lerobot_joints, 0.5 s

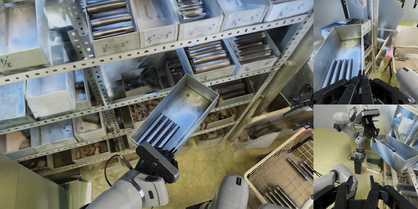R joints 55 -66 -47 -82 12 47 -68, 160 -475 507, -8 81 -58, 99 15 7, 45. L joints -10 -70 -36 -139 -57 129 32, 187 -129 418, 49 -68 -54, -84 -53 -9, 4. Camera -39 -18 1182, 46 -12 -88, -26 -97 0
{"right_j1.pos": 54.9, "right_j2.pos": -66.0, "right_j3.pos": -47.0, "right_j4.pos": -82.5, "right_j5.pos": 11.7, "right_j6.pos": 47.0, "right_j7.pos": -68.5, "right_grip.pos": 50, "left_j1.pos": -10.4, "left_j2.pos": -70.1, "left_j3.pos": -35.7, "left_j4.pos": -139.0, "left_j5.pos": -57.1, "left_j6.pos": 128.9, "left_j7.pos": 32.2, "left_grip.pos": 5}

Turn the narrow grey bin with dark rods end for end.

{"right_j1.pos": 54.8, "right_j2.pos": -66.2, "right_j3.pos": -47.0, "right_j4.pos": -82.5, "right_j5.pos": 11.7, "right_j6.pos": 47.0, "right_j7.pos": -68.6, "right_grip.pos": 50, "left_j1.pos": -1.9, "left_j2.pos": -72.9, "left_j3.pos": -41.0, "left_j4.pos": -135.6, "left_j5.pos": -51.7, "left_j6.pos": 128.9, "left_j7.pos": 17.3, "left_grip.pos": 0}
